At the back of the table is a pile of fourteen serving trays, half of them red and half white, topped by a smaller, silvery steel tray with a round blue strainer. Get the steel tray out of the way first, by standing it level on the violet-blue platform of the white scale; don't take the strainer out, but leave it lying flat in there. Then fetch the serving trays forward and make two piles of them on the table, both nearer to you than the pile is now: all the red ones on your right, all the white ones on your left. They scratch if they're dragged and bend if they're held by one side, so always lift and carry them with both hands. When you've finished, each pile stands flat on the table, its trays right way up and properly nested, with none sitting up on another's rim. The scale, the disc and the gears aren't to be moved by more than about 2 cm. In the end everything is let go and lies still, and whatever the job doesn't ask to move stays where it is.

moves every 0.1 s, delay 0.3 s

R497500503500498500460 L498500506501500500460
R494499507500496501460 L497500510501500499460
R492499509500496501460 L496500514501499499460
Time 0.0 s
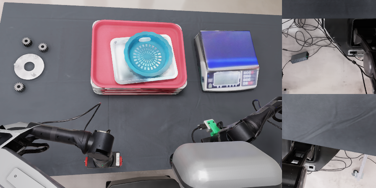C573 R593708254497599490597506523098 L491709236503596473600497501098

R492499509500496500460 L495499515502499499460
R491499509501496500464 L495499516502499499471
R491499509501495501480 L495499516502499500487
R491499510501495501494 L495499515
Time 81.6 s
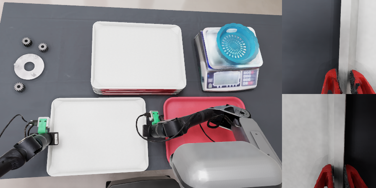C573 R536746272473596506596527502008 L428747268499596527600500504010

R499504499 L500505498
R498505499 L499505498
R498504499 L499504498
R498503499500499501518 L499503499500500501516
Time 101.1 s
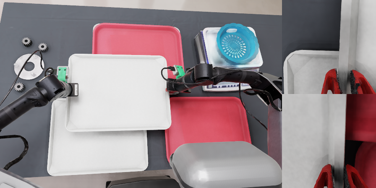C573 R557717314472596506596528502008 L448717311499596527600500504010

R494503491 L493502490
R494503491 L493502490
R493502489 L492502488
R492502486 L491502485
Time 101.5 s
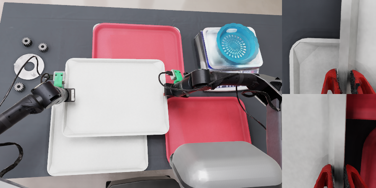C573 R554717309472596505596528502008 L446718306499596527600500504010

R491503486 L490502484
R491503486 L490502485
R491503486 L490502485
R492502487 L490502485
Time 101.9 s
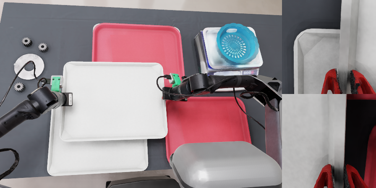C573 R552717305472596506596528502008 L444718302499596527600500504010

R492502486 L490502485
R494503491 L493501489
R494503491 L492501489
R493503489 L492501488
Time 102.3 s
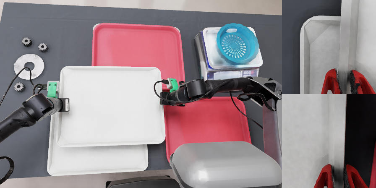C573 R550717300472596506596528502008 L442718296499596527600500504010

R492503486 L490502485
R492503486 L490502485
R492502486 L490502485
R491502486 L490501485
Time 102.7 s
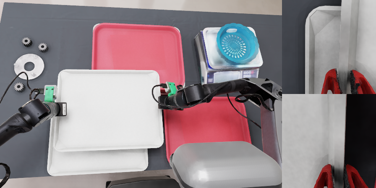C573 R548717296472596506596528502008 L439718292499596527600500504010

R491503486 L490501484
R491503486 L490501484
R494503491 L493502489
R494503491 L493502490
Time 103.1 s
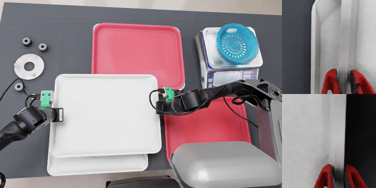C573 R545717290472596506596528502008 L437718286499596527600500504010

R494503489 L492502488
R492503486 L490502485
R492503486 L490502484
R491503486 L490502484
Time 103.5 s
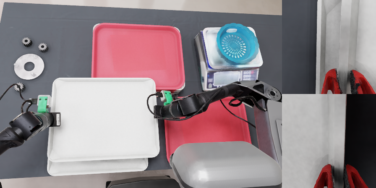C573 R543717286472596506596528502008 L435718282499596527600500504010

R492503485 L490502484
R494503490 L492502489
R495507491 L493505490
R494510491 L493509490
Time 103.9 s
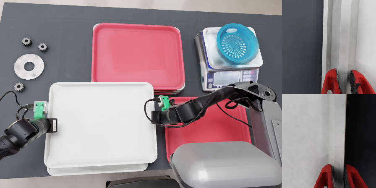C573 R541717281472596506596528502008 L432718277499596527600500504010

R494513488 L492511487
R494513488 L492511487
R495514490 L493513489
R496516492 L494515491
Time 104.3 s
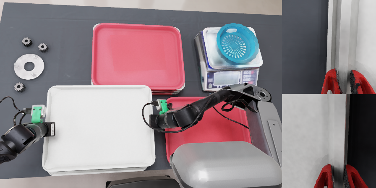C573 R539719278472596506596528503008 L431720274499596528600500504010

R497515494 L496514493
R497516495 L497515495
R497517497 L498516496
R498519497 L498517496
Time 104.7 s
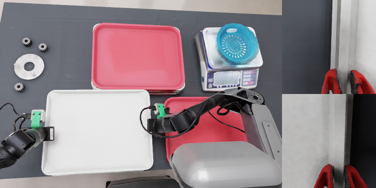C573 R537724274472596506596528503008 L429724270499596528600500504010

R499519496 L498517496
R499519497 L498517497
R499518497 L498517497
R499517497 L498515497
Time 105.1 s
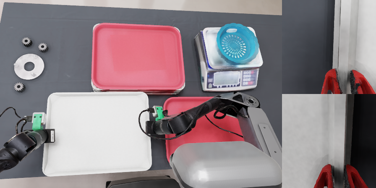C573 R537730273472596506596528503008 L429730269499596528600500504010

R499515497 L498514497
R499514498 L498513497
R499511498 L498510498
R499511499 L499509498
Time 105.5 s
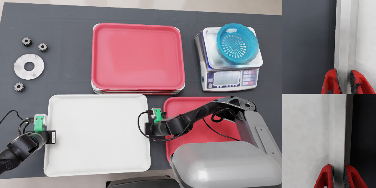C573 R536735272472596506596528503008 L428735268499596527600500504010

R499510500 L499509499
R500510500 L499509499
R500510499 L499508499
R500509499 L499508499
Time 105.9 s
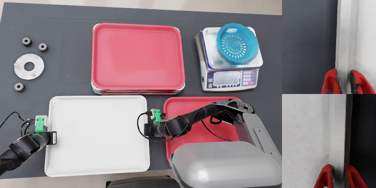C573 R536738272472596506596528503008 L428739268499596527600500504010

R499508499 L499507499
R499508500 L499507499
R500508500 L499506499
R500507500 L499506499
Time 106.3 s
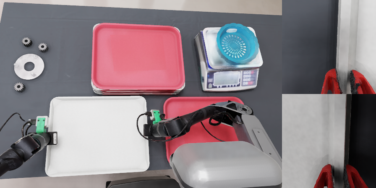C573 R536741272472596506596528503008 L428741268499596527600500504010

R500506500 L499505499
R499506500 L499505499
R499506500 L499504499
R500506500 L499504499
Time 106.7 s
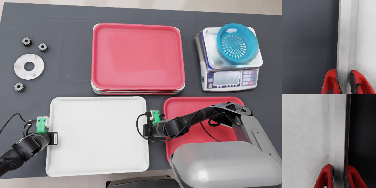C573 R536742271472596506596528503008 L428743267499596527600500504010

R500505500 L499504499
R500505500 L499504500
R499506500 L499504500
R500506500 L499504500
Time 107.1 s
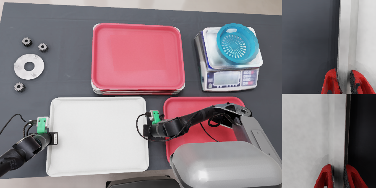C573 R536743271472596506596528503008 L428744267499596527600500504010

R500505500 L500505499
R500505500 L500505499
R499506500 L499504499
R499506500 L499504500
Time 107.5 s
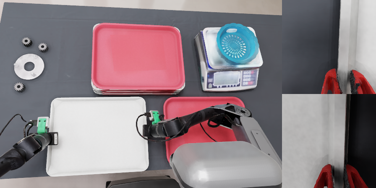C573 R536744271472596506596528503008 L428745268499596527600500504010

R500504500500500500518 L499503499500500500516
R500503500500500500518 L499502499500500500516
R500503500500500500514 L500502499500500500512
R500503500
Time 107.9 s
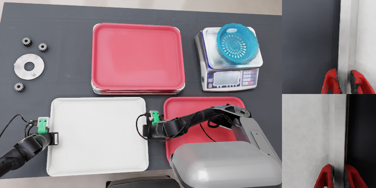C573 R536745272472596506596528503011 L428746268498596527600501504012

R500503500 L500502499
R499502499
R499502499
hold
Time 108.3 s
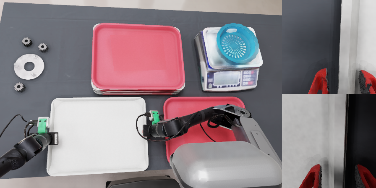C573 R536745272472596506596528503024 L428746268498596528600501504024

hold
hold
hold
R500494501 L500494501
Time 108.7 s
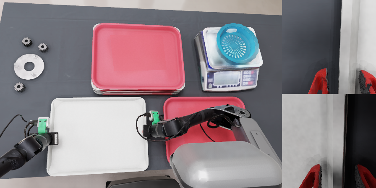C573 R536746272472596506596527503024 L428746268498596527600501504024

R501488501 L500488501
R501484502 L500485502
R503485506 L501486505
R505487511 L504489509500500499500
R505491510 L505493508
R506492511501501499500 L505495510
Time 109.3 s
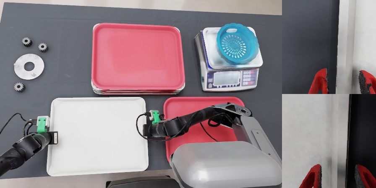C573 R536743272472596505596528503024 L428743269499596527600500504024

R507493511 L506496512500500499500
R508492514501500499500 L509496515
R509492515 L508496515500501499500
R509493516502501499500 L508496514500501498500
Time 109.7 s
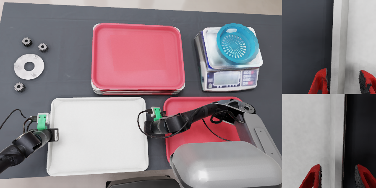C573 R537739275472596506596527503024 L430740272500596528600498505024

R509493516 L507495515
R508493515 L507496514500500499500
R509492516501501498500 L508496515500501498500
R507494512 L506497510
